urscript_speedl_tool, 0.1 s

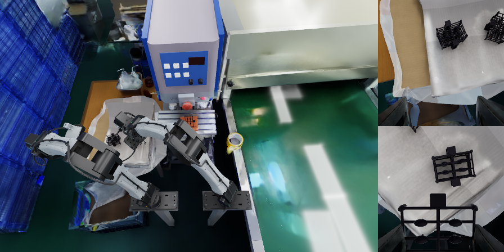R -273 899 464, -25 94 23, 61 -3 79, 62. L -488 822 399, 9 84 53, 99 -1 -16, 61. Camera 1106, -1 85 52, 100 1 0

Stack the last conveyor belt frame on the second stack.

speedl(in_tool([0.094, 0.063, 0.133, 0.01, 0.04, -0.14]), a=5) # right
rq_move(114) # right
speedl(in_tool([0.000, 0.000, 0.000, 0.00, 0.00, 0.00]), a=5) # left
rq_move(96) # left
